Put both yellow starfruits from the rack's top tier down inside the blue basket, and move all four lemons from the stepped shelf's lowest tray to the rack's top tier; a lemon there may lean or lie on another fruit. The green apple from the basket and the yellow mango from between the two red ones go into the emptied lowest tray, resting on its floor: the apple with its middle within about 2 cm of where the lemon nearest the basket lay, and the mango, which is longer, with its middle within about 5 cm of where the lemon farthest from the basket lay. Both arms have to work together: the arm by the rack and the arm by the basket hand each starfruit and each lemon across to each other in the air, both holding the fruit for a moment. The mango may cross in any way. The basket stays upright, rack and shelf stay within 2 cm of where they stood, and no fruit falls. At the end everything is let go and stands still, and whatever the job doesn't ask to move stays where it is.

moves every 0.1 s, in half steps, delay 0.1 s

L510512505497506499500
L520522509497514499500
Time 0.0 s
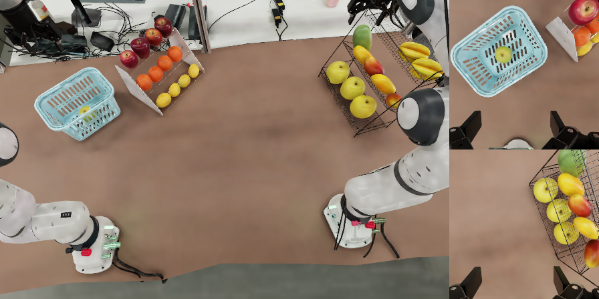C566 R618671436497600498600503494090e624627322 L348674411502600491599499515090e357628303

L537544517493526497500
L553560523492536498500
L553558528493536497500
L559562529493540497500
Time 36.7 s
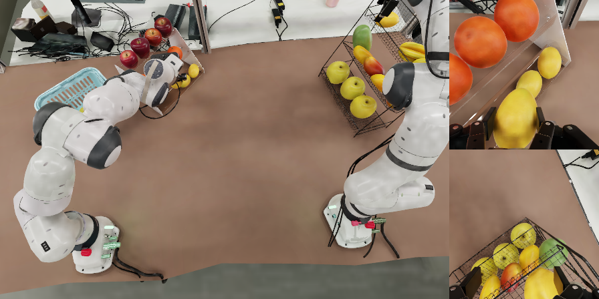C566 R644687469486599507532498595090e631642350 L438762453502584554599492508056e404654322

R407502455494506542500 L555438474499492477490
R402502451493506545500 L556434473500490474490
R408502452491506541500 L553440475498492475490
R405502449492506543500 L558436475498492475490
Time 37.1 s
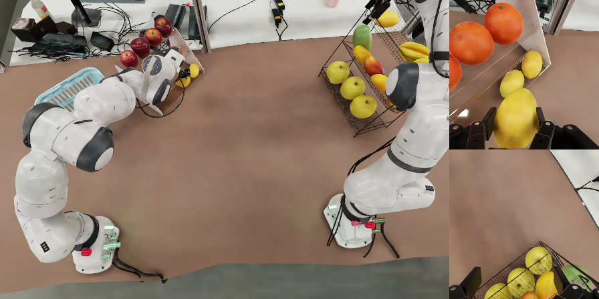C566 R632688466467594503533508594090e632641348 L446753450510584554598481511056e401649318

R404502447490508544500 L558434475499490472490
R399502446490508547500 L562428474499490472490
R398502444490508547500 L564426473499490472490
R397502443488508548500 L565424475499490472490
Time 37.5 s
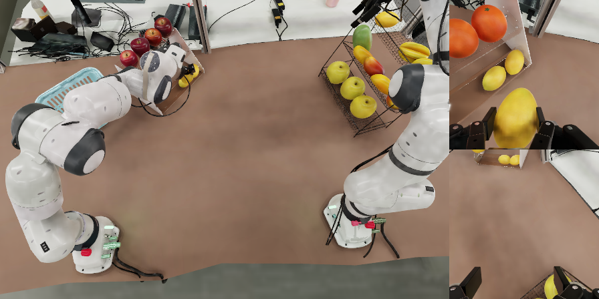C566 R619688461449586500531519593090e632638345 L455743446518582554594470514056e399645315

R397502443488510548500 L565424475499490469490
R397502443488510548500 L563426476499490469490
R399500443490510547500 L563426476499490469490
R401500445490512547500 L561424477499490469490
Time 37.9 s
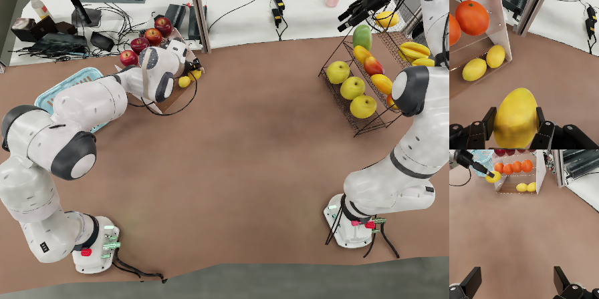C566 R604689456431572496527532591090e631636342 L465732441528580554589457518056e396641311

R402500447489512545500 L561422480499490469490
R416502454493512540500 L554430484502490473490
R417504456492512539500 L553428487502490473490
R415504457493512540500 L556428488503490472490
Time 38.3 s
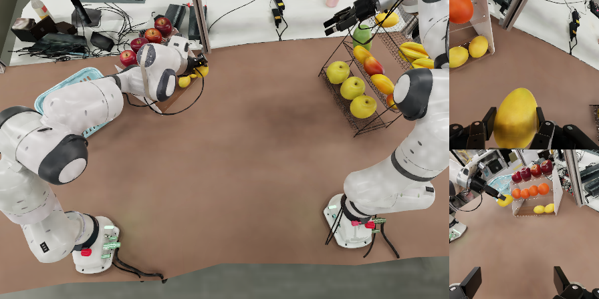C566 R589688450417555492521544588090e630634338 L473722437536576553582446521056e394638308

R422504460495512537500 L554432491503490472490
R420506461493514538500 L557428492503490472490
R416506459494514539500 L558424491503490472490
R425506460495514537500 L554428496503490472490
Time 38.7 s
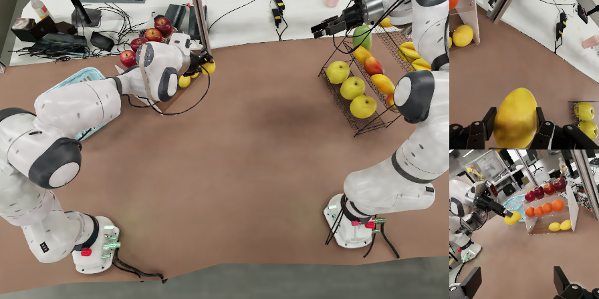C566 R577688445408537491513552584090e629633336 L481713432544572553574437524056e392636306

R422510460494514535500 L559424495505490471490
R418510458492514536500 L563420498504488469490
R423508462493514533500 L558426501503488472490
R422510460493514533500 L560422502502488470490
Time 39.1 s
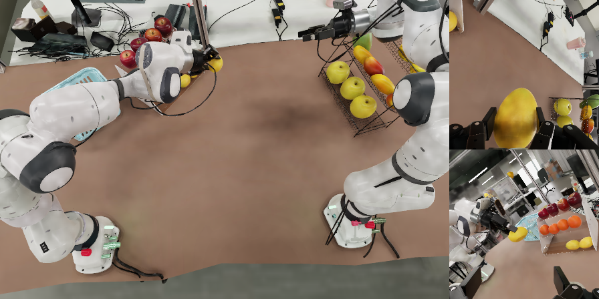C566 R564687441402518492504559581090e628632335 L489704428551567554565429526056e391635304

R419510459491514534500 L562418500504490469490
R427510461492514531500 L559424503505490471490
R425510458490514533500 L560422504504490469490
R424510456489514535500 L560422504502488470490
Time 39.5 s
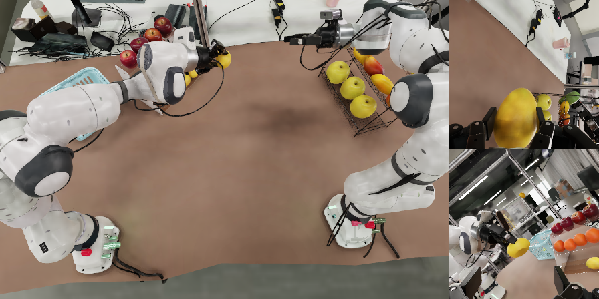C566 R552687437400500494495563578090e626632335 L498694424558560555555421528056e391634302

R431510459490514533500 L555428508503490472490
R429510456490512533500 L556438516503490475490
R425512458489512535500 L556448524503490475490
R429512460488512534500 L553456530502490477490
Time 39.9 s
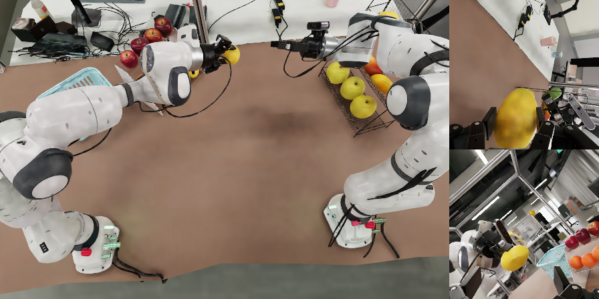C566 R539686432402482497486565574090e623632335 L505686421563554556545416529056e392634301

R424514463489512531500 L548474541504490483490
R422512467490510528500 L541492552504492488490
R433510474491510523500 L534500557505492490490
R441506483494508513500 L526500552506492491490
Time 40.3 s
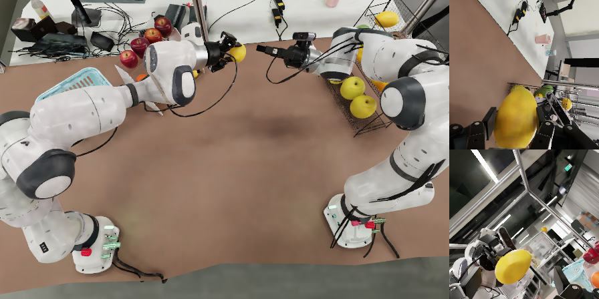C566 R527685427406466501477566571090e620634337 L510683420566551556541414531056e393635302

R449502490497508507500 L520496549506492494490
R469504496498508501500 L514492544506492494490
R471504502499508498500 L510490541506492494490
R470506505500508496500 L509490540506492494490
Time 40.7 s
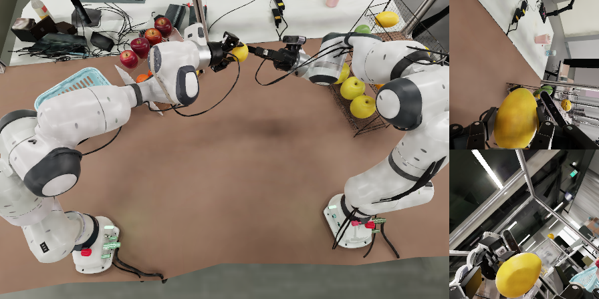C566 R519682425408460501472566570090e617634338 L512684422566550556540414531056e395637303

R471510507498510494500 L509490540506494494490
R471512507498508494500 L508492535504494495490
R473514506498508494500 L508494528504496495490
R475516506498508494500 L508494516
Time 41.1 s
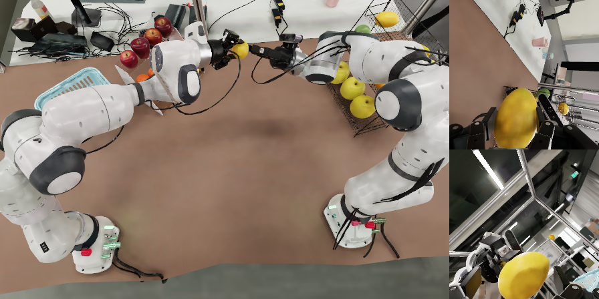C566 R515680425409459501472565571090e616634338 L512683425565548559537412531056e397638305

R475516506498508494500 L504494507
R478518507496508493500 L503496498
R476516503497508495500 L498498494
R476516503497508495500 L498500494
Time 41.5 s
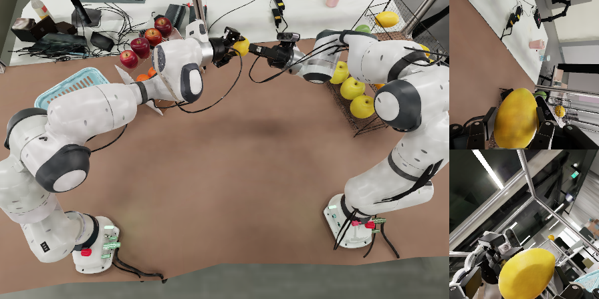C566 R513679425409459501472565571090e616634338 L513682427565546560536411530056e398640306

R482518505497508495500 L496502493
R486520504497506495500 L497502495
R492522505498506494500 L495502496
R493524504498506494500 L495502496
